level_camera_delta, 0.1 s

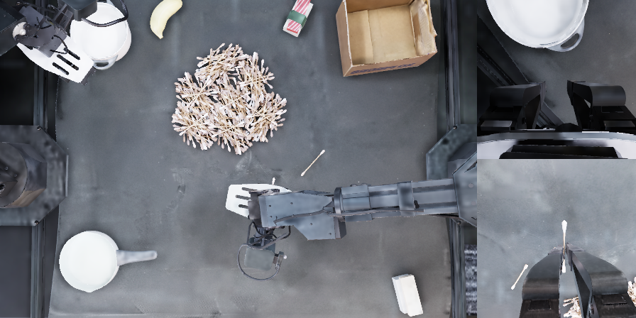R 55 818 -35, 5 100 1, -98 5 20, 1. L -322 760 206, -1 100 -1, 82 0 -57, 25. Camera 858, -1 100 5, 100 1 0

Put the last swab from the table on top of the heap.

R489473559501536504499 L500500500500500500501
